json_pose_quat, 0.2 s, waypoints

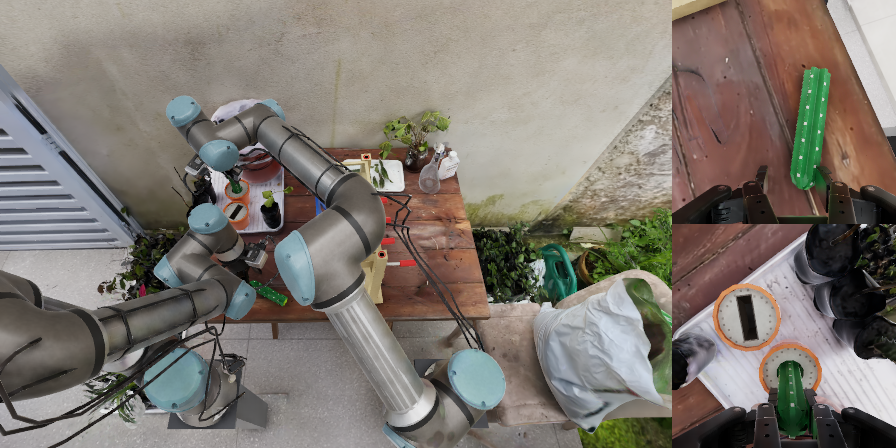R 588 292 128, 16 -12 -98, 53 85 -2, 27. L 297 216 28, -5 -16 -99, -94 34 -1, 48. Camera -134 -17 1036, 52 0 -85, 0 -100 0
{"right": {"position": [0.588, 0.292, 0.128], "rotation": [0.092, 0.274, 0.956, -0.039], "gripper": 0.027}, "left": {"position": [0.297, 0.216, 0.028], "rotation": [0.067, 0.572, -0.816, 0.051], "gripper": 0.048}}

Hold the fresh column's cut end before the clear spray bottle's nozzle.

{"right": {"gripper": 0.026}, "left": {"position": [0.298, 0.215, 0.035], "rotation": [0.067, 0.572, -0.816, 0.050]}}
